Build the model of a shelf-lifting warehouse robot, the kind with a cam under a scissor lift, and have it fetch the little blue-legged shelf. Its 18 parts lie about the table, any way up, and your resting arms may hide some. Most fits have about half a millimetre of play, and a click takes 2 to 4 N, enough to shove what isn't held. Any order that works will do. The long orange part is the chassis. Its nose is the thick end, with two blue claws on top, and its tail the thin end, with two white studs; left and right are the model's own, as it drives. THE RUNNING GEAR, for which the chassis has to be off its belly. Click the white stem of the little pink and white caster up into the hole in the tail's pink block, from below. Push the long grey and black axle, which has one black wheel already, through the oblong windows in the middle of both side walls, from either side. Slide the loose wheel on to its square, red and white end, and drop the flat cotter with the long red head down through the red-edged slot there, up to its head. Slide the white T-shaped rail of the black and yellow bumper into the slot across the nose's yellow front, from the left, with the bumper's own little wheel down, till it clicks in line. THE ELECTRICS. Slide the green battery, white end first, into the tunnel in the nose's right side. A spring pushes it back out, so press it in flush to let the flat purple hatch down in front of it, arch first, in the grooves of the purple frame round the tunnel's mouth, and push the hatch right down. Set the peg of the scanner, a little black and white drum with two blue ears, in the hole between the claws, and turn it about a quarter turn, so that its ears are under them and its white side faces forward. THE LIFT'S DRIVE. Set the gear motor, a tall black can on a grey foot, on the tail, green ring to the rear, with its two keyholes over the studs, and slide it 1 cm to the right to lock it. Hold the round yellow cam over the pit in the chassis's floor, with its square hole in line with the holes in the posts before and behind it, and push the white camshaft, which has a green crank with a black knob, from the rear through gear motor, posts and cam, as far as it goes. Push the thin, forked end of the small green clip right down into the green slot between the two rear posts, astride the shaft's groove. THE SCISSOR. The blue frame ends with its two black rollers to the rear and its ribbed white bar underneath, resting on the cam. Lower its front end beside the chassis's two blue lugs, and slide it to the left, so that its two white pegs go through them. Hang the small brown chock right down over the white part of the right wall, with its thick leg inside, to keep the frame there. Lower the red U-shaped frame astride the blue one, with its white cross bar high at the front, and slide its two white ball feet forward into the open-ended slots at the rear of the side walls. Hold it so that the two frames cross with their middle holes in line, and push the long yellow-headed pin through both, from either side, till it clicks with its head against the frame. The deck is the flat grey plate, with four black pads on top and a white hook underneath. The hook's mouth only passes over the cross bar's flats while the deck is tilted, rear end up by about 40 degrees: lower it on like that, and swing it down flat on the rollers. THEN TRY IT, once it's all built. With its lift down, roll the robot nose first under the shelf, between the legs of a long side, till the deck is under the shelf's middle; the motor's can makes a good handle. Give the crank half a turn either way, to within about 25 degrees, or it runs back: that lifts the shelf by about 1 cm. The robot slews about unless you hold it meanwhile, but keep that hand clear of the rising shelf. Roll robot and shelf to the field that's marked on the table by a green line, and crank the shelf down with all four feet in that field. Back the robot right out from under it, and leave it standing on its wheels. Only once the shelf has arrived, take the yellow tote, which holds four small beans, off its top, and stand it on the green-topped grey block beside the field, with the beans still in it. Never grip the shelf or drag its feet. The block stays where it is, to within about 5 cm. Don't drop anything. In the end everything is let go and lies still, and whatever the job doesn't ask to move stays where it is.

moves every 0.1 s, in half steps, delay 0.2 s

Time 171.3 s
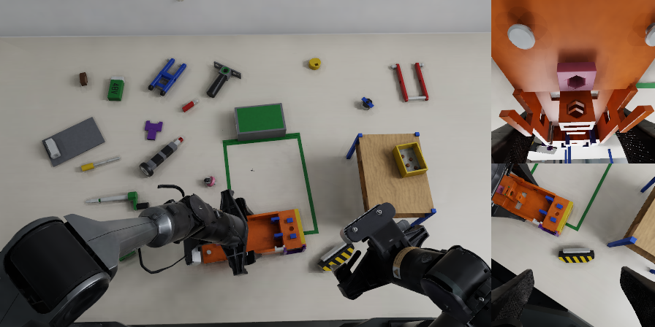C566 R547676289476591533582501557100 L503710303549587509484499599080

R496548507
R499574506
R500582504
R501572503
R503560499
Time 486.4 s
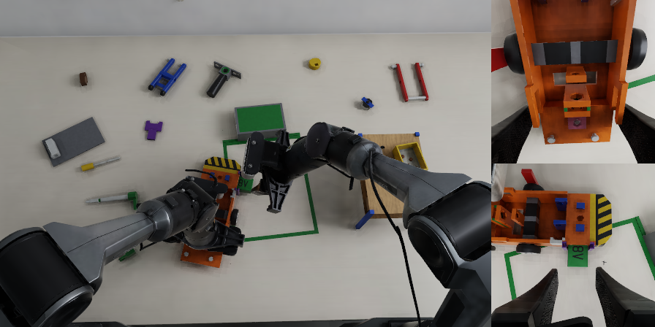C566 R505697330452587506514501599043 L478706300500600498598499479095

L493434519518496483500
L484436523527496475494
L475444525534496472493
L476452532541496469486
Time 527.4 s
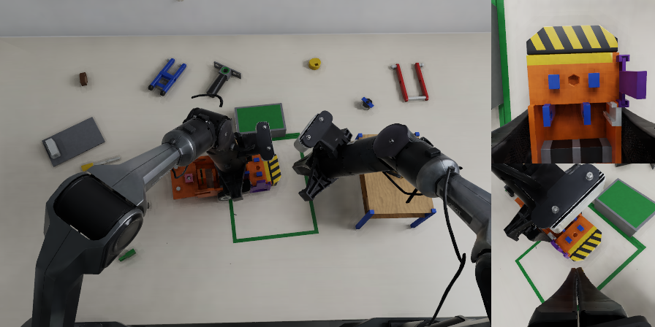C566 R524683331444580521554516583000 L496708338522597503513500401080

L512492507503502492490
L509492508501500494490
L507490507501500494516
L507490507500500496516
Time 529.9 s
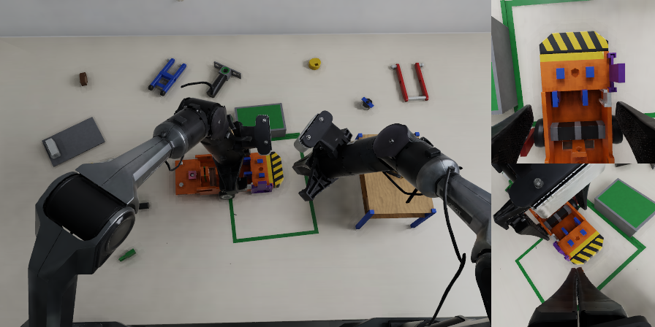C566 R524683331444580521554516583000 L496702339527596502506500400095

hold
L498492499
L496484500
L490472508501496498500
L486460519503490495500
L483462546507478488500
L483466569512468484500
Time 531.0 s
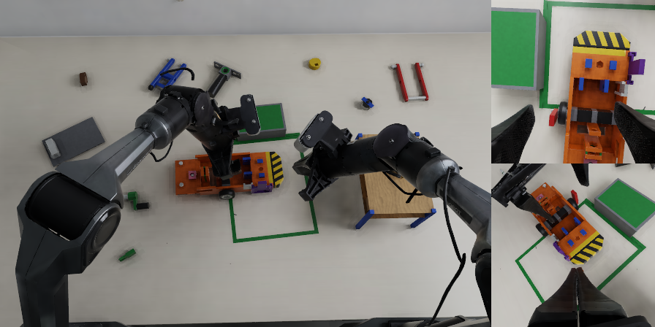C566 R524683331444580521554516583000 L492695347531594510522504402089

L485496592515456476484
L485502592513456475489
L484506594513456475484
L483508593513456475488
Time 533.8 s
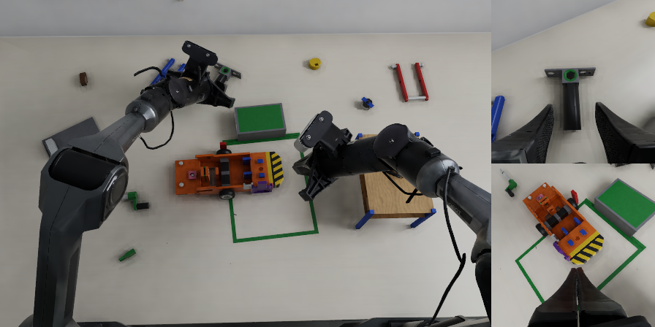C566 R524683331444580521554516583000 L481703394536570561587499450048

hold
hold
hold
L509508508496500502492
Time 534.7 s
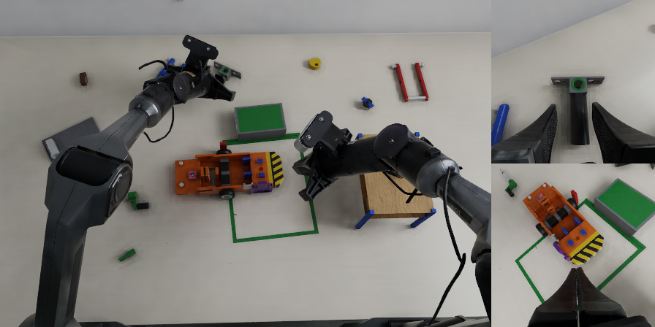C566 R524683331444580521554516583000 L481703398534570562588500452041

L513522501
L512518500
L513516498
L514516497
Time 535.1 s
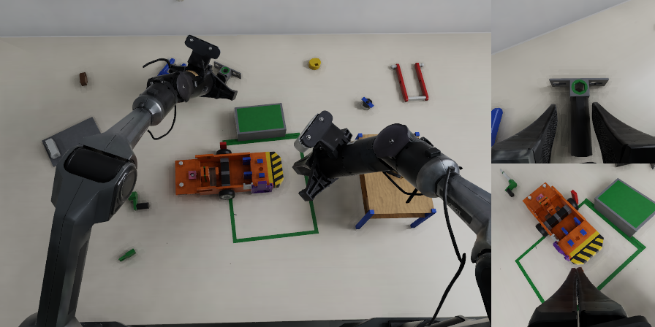C566 R524683331444580521554516583000 L482706400534571561588499453041

L513512494
L512510491496504502500
L511508490496504502460
L508506491496504502460
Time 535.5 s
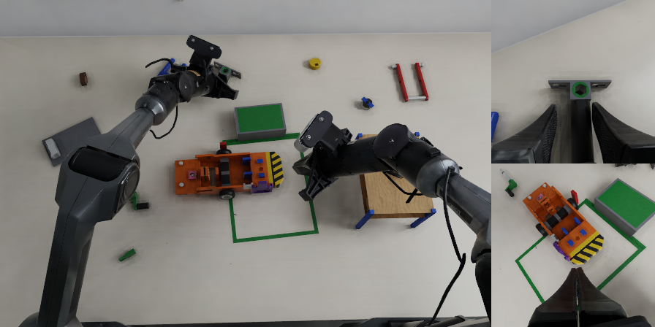C566 R524683331444580521554516583000 L482708401534571561588499453041

L508506491496504502475
L508508491496504502480
L508508491496504502480
L507506493497502501480
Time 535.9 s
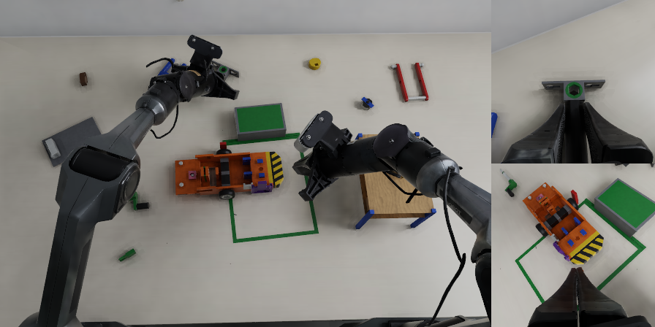C566 R524683331444580521554516583000 L483707401534571561588499452022

L504506493
L501506494
L501506494
L500506496
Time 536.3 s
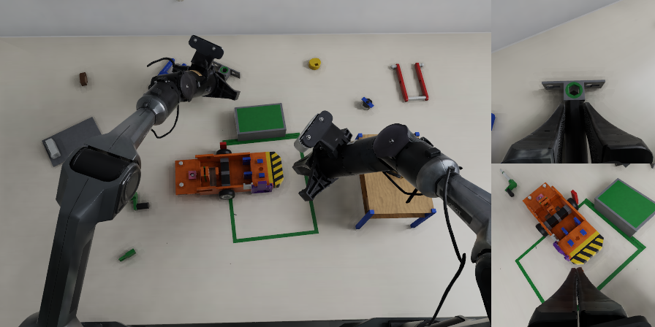C566 R524683331444580521554516583000 L483707401534572561588499452022

L500506496
L500506496
L500506496
L500504496
L500504496
L500504496
L499504497
L501504498
L501504498
L501504498
L501504498
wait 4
R485496502500494496500 L499492502
R469492504500486493500 L498482503501500498490
R451488507500478488514 L489466507501498498490
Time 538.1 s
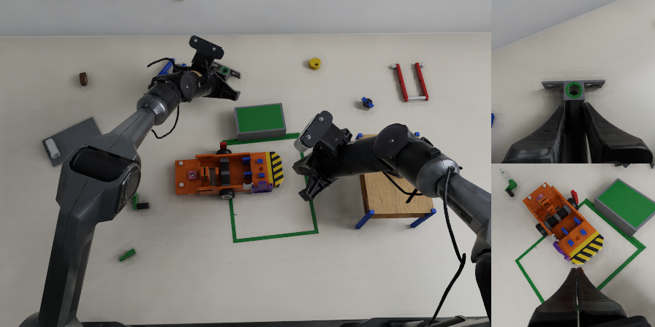C566 R524683331444580521554516583000 L483707400534572560588499452022

R437490503501470484512 L477450511503494499490
R436494500501470484538 L449444522503490499490
R441498501501472484530 L425440534506484499490
R446500500499474483517 L407434548508480498490
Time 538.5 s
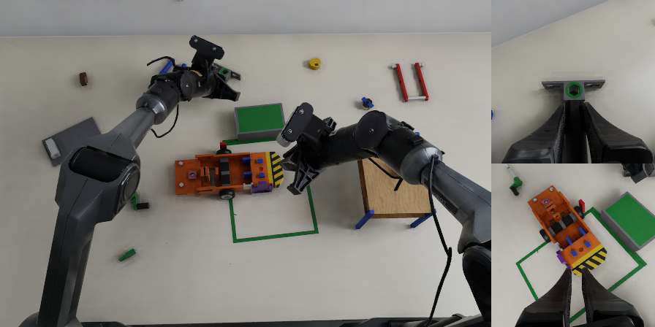C566 R517680334447583517545511589018 L483707399534574558587498451022

R443506500499472483532 L395430552511478497490
R439510500500470481531 L394424554514478497490
R448512501501474484518 L410422550515482498490
R441520501502472482526 L418420548517482496490
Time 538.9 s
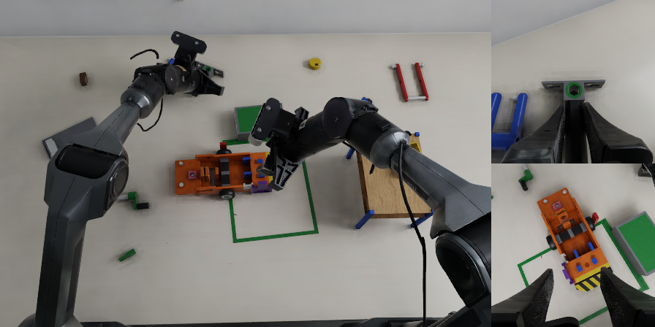C566 R507680335452587511532506595062 L471706401529577557591497458022

R434528504501468479525 L422420546518484497490
R424540505502466478514 L443424540518488497490
R423546502502464478500 L459430536517490499490
R449536499501474484500 L476434532517494499490
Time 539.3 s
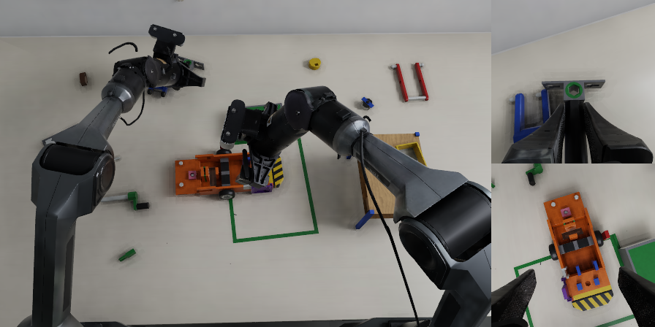C566 R497683337459591505516502599096 L461704404525577559593497464022

R456536499501478484500 L482436529515496498490
R460536501501478487500 L487436529515496498490
R460536504501480487500 L487436529517496499490
R469530497500484488500 L486446527515496498490
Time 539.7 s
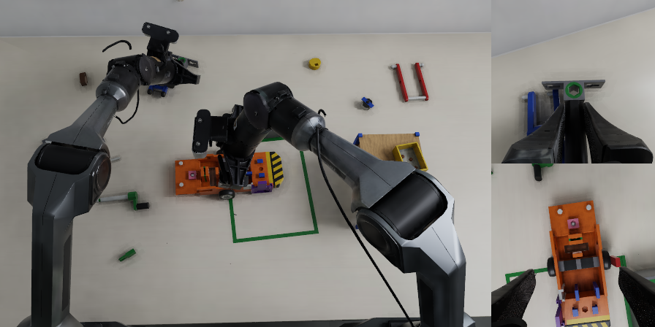C566 R488689337467595500501500600096 L458703405524577560594497466022

R478528494500488493500 L487464518511496497490
R485526493499492494500 L490482513507498500490
R486524496500494496500 L497496505
R488522497502494497500
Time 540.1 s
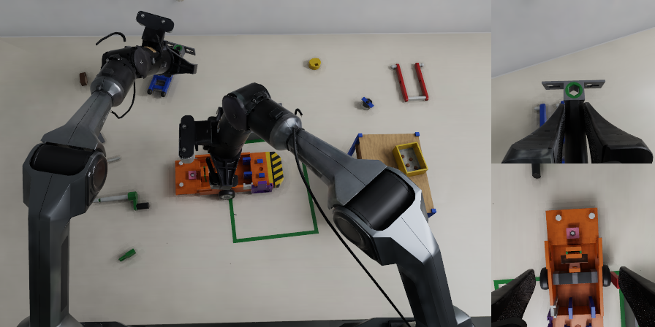C566 R483694338472596498495500600096 L457696408524573564594498467022

R489518495
R489518498 L503502499
R489520498 L503504499
R489520498 L504504498
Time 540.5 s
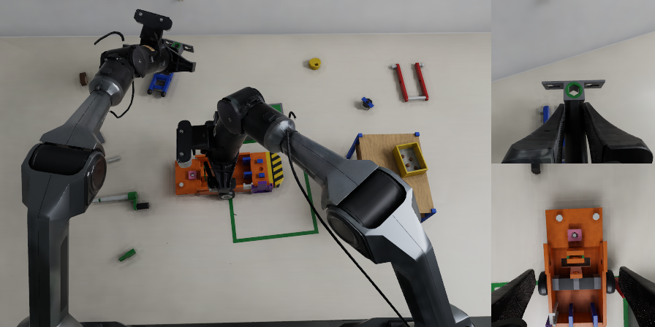C566 R482697338474596498493500600096 L456695408523572566595499468022

R491518499 L503502499
R493514496 L501502498
R495510497
R495506497
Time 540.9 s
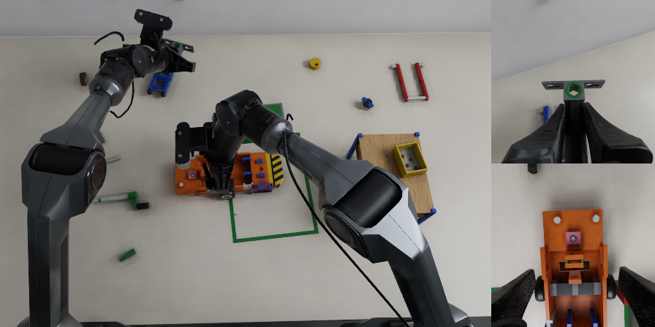C566 R481699338473596498493500600096 L456695409523572566595499467022

R496506495
R496506495
R497506498
R498504499
R501504498
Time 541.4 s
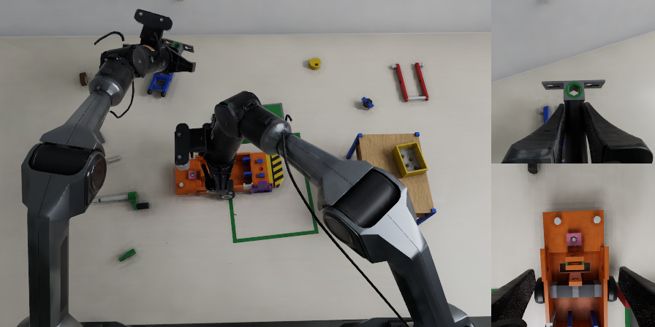C566 R480699338473596498492500600096 L456695409523572566594499467022

hold
hold
L496502495494494494490
L489502491491488488490
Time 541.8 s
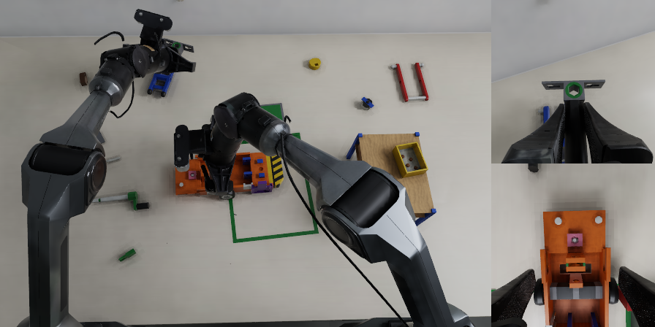C566 R480700337474596498492500600096 L456695408523572566594499467022

L482500484487480480490
L475496480485474474490
L469492478483470471490
L467490477482468468490
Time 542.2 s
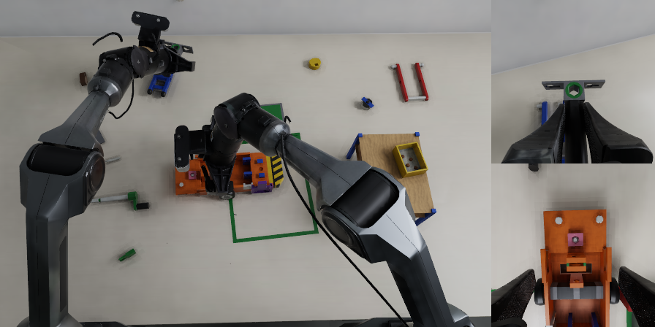C566 R481700337474597498492500600096 L456695407524573564596492473022

L466490474481466467490
L467490473479466466490
L470490472479466466490
L471492470479466466490
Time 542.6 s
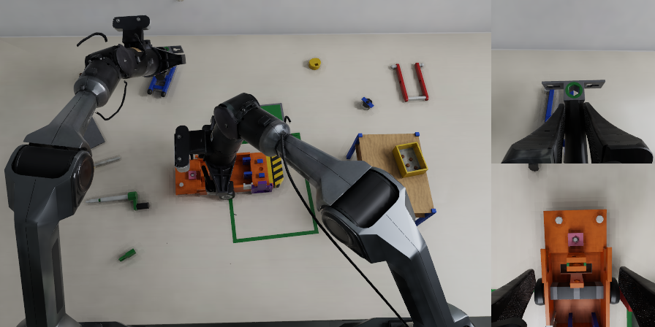C566 R481700337474597498492500600096 L451694404525574562597475492022

L474492470481466467490
L475492468481466467490
L477490469482466465490
L477490469480468464490
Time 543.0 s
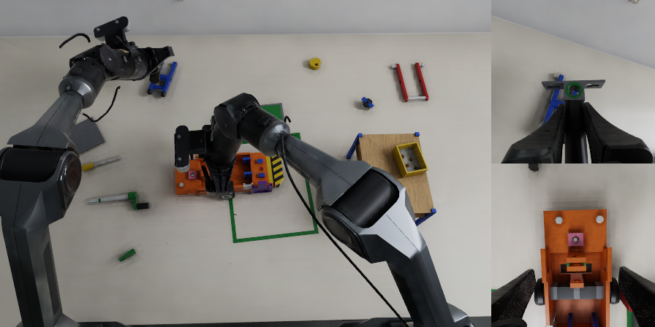C566 R481700337474597498492500600096 L447692400526576560590459513022

L477488469480468464490
L477488469479468466490
L478488467479466466490
L481490467479466466490
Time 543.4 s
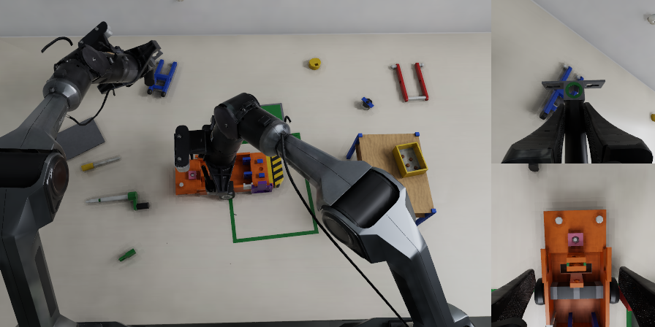C566 R481700337474596498492500600096 L443690395529576558577446533022

L482490465479466466490
L483490466481468467490
L483488466481468467490
L485488467481468467490
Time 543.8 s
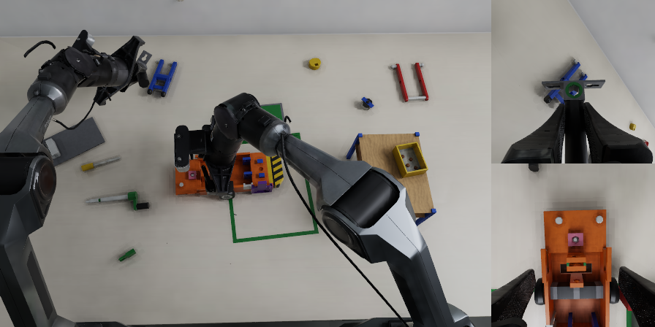C566 R481700337474596498492500600096 L440688391531577556558438552022

L486488466479468466490
L486488466479468466490
L486486466480468464490
L489486465480468464490
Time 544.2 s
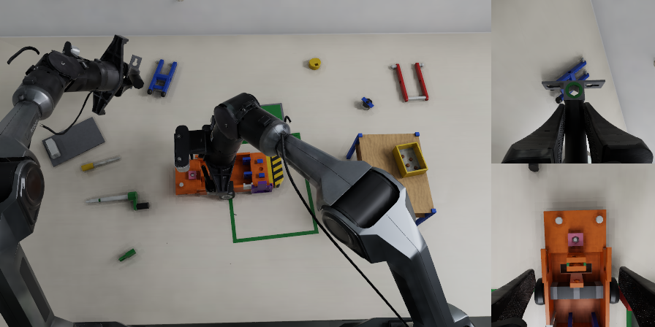C566 R481700337474596498492500600096 L437686386534576555537435567022

L493488463477468465490
L496490460477470465490
L508496453474474463490
L518500448471476463490
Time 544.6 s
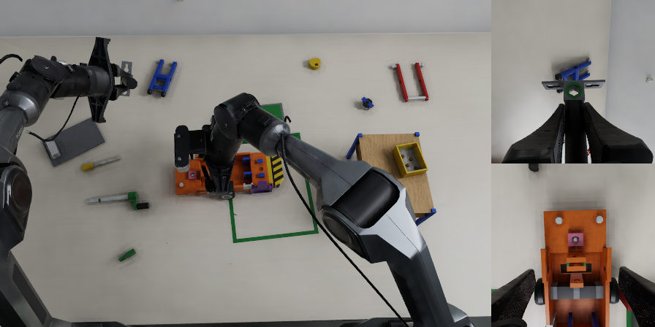C566 R481700337474596498492500600096 L435683382537575554511438578022

L537508436468484464490
L551514428464488463490
L542512444475494473490
L545512443474500477490
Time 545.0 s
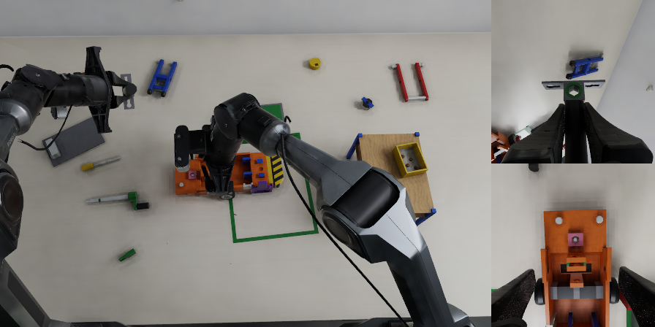C566 R481700337474596498492500600096 L437683374543575550490450586022

L552514438473504479490
L561516432471508478490
L567518426470510479490
L569518423470512479490
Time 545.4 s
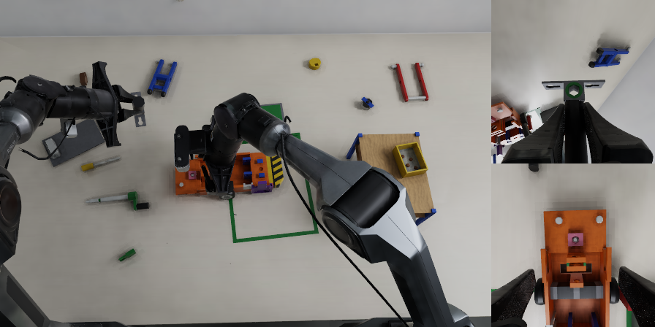C566 R481700337474596498492500600096 L443686365551576541483463591022

L568516420470514479490
L551510440479510485490
L550510439476510485490
L549508436476510485490
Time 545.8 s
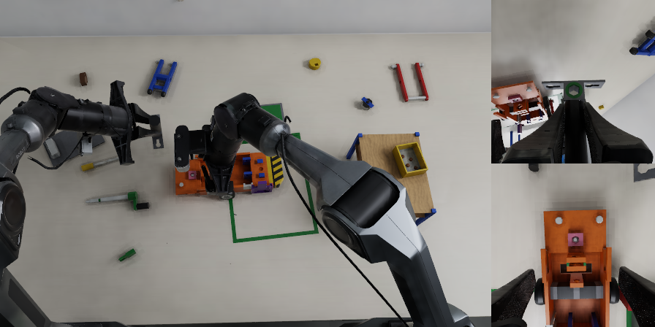C566 R481700337474596498492500600096 L452689355560575528484477596022

L549508432474512484490
L538504446480510487490
L534504453483508489490
L529504457485506491490
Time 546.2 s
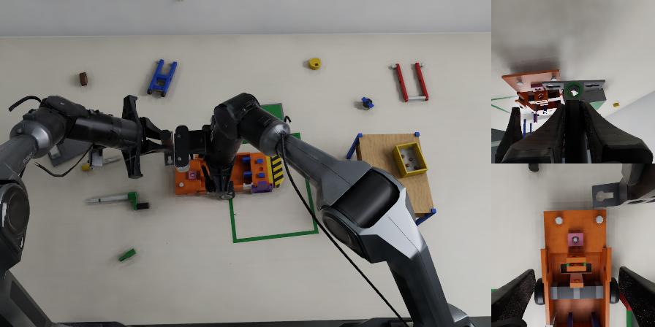C566 R481700337474596498492500600096 L458690347565574518487488598022

L529504457485506491490
L527502460485506491490
L524502465486506492490
L520500472488506493490
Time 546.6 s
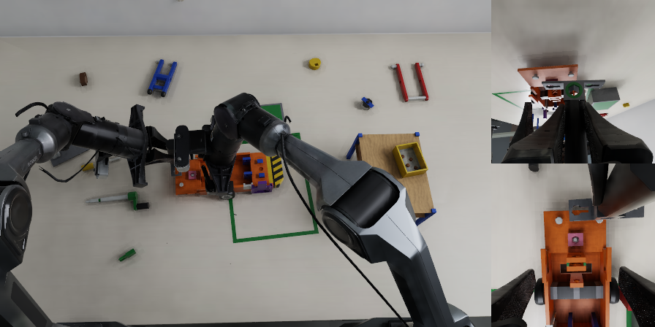C566 R481700337474596498492500600096 L461691342567573512489493599022

L514504478490504494490
L512510481491504495490
L511516483493504496490
L509520485493504496490
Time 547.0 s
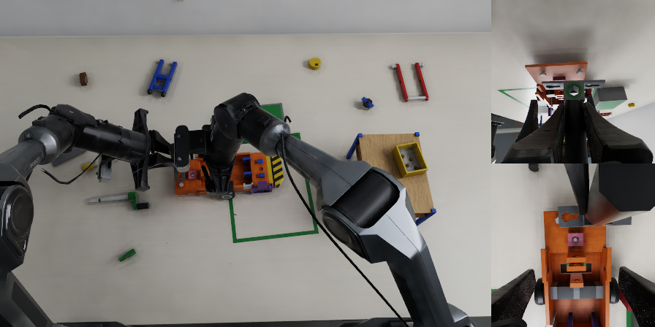C566 R481700337474596498492500600096 L463692340568572510490496599022

L508518486493504496490
L507516488493502496490
L506512490494502499490
L505510489494502499490
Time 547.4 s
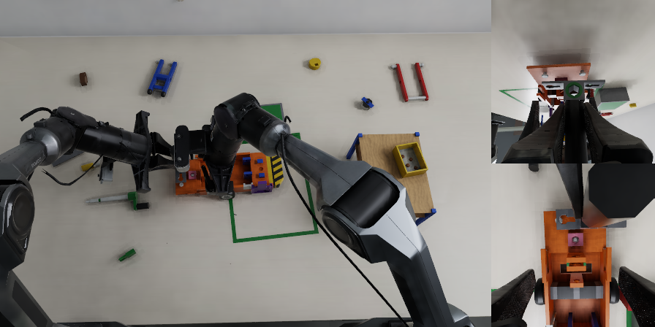C566 R481700337474596498492500600096 L463693339569572509490497599022

L505510489494502499490
L505510489494502499490
L505510489494502499490
L504506490
L504502493
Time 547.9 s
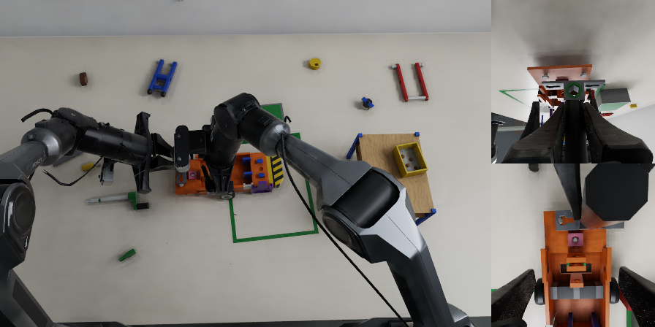C566 R481700337474596498492500600096 L464694339569572509490497599022

L503500495
L502500497
hold
hold
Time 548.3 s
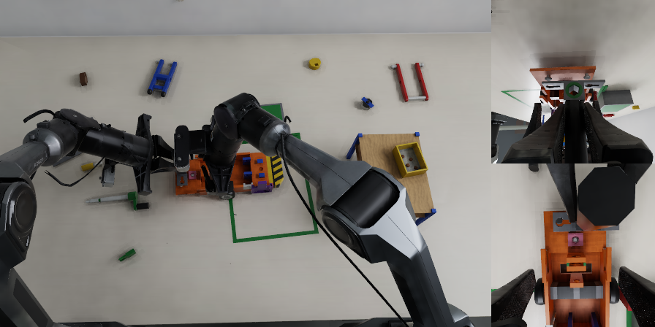C566 R481700337474596498492500600096 L464694338570572507491499600022

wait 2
R496512500
R493520500
R491528499
R494528499
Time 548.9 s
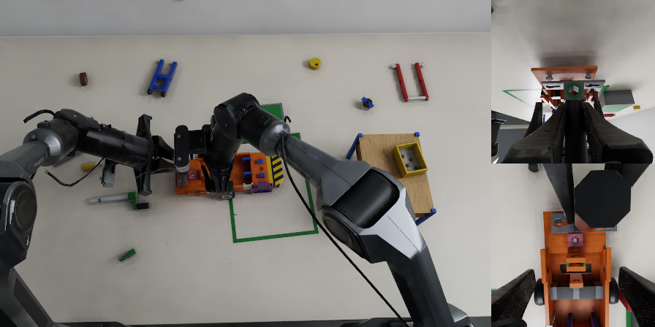C566 R480700337473596499492499600096 L464694338570571507491499600022

R497528498
R497528498
R497528498
R498528496
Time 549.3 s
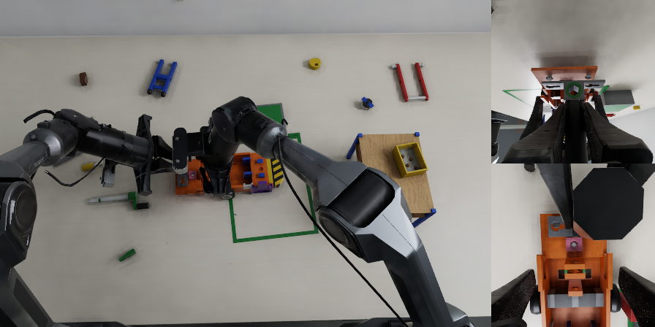C566 R479703338473596499492499600096 L464694338570571507491499600022

R496526495
R496524495
R498520496496500500460
R499516497496500500460
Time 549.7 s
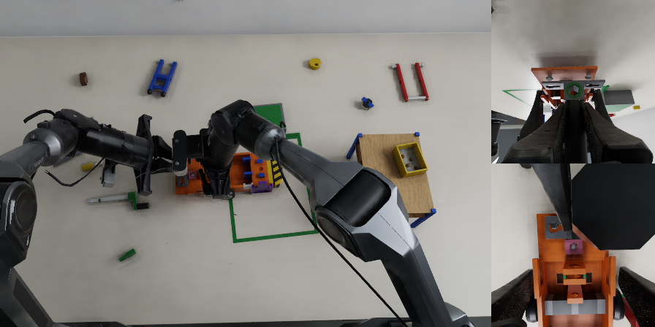C566 R479705338473596499492498600096 L464694338570571507491499600022

R499512497497500501460
R499510497497500501460
R498512496497500501460
R499510497497500501460
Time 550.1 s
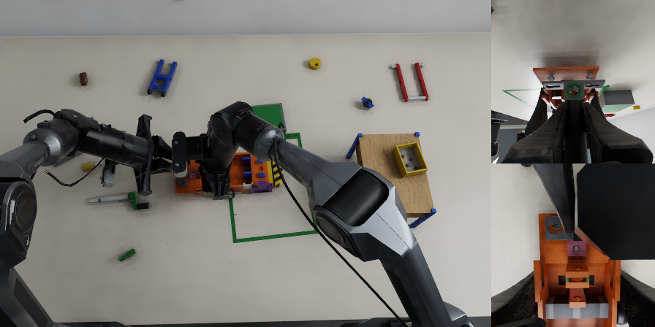C566 R478706337474596499491499600080 L464694338570571507491499600022

R499510497
R499510497
R499510497
R499508497
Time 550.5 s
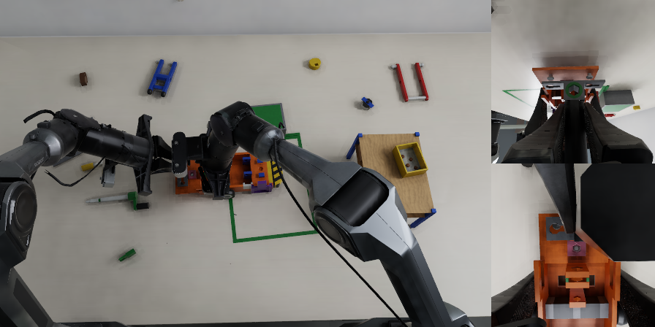C566 R478706337473596499491499600080 L464694338570571507491499600022

R501508498
R501508498
R504508498
R504508498
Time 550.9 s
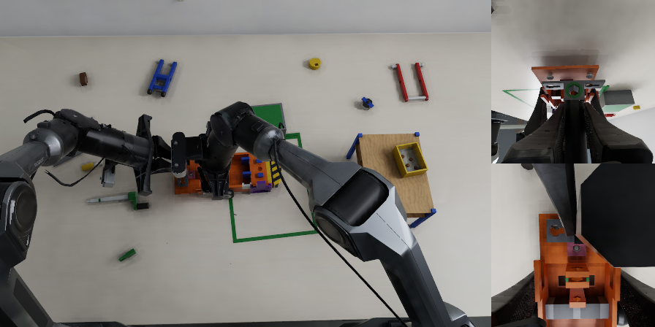C566 R478706337472596499491499600080 L464694338570571507491499600022

R504508498
R504506498
R504506498
R504506498 L496504500500502500490
R504508498 L490506501499504502490
R504508498 L488508500498506503490
R504508498 L490506501501506503490
R504506498 L493502503
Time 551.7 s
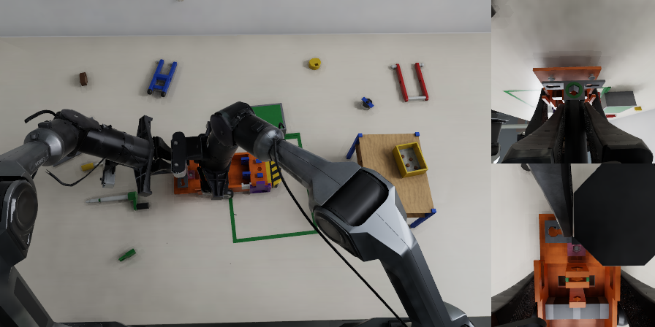C566 R478706337472596499491499600080 L464695337570572505492500600022

R504506498 L495500504
R504506498 L495498504
R504508498 L496498502
R504508498 L496500502
R504506498 L498500503
R504506498
R504508498
R504506498
